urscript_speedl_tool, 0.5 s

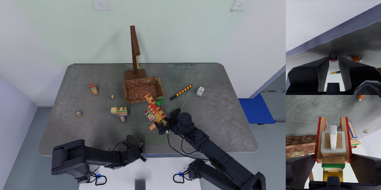R 100 787 350, -66 52 54, -73 -29 -61, 63. L -11 939 250, 46 67 58, -78 0 63, 15. Camera 955, 1 83 56, 100 -1 0

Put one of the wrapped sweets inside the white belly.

speedl(in_tool([-0.008, 0.002, 0.022, -0.10, -0.03, -0.06]), a=5) # right
rq_move(192) # right
speedl(in_tool([-0.031, -0.001, -0.024, 0.01, 0.01, 0.01]), a=5) # left
rq_move(255) # left
